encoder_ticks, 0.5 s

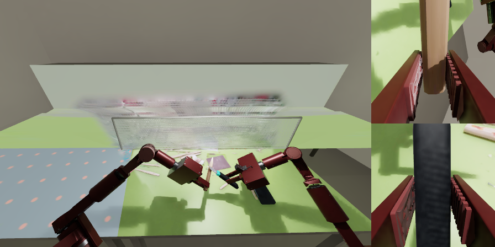R joints 132 -53 -108 -90 93 94 -47, 461 -214 120, 7 77 -63, 98 -17 -10, 26. L joints 41 89 -41 -89 -76 74 -41, 409 -87 148, -17 -81 -56, -31 -49 81, 17. Base. Camera 52 2 671, 87 0 -50, 0 -100 0
3549,1443,818,1028,3104,3115,1517,26,2516,3066,1584,1030,1182,2889,1584,17,0,0,2048

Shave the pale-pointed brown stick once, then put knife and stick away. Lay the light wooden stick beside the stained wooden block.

3552,1429,803,1057,3092,3106,1494,0,2514,3066,1584,1033,1182,2891,1586,0,0,0,2048
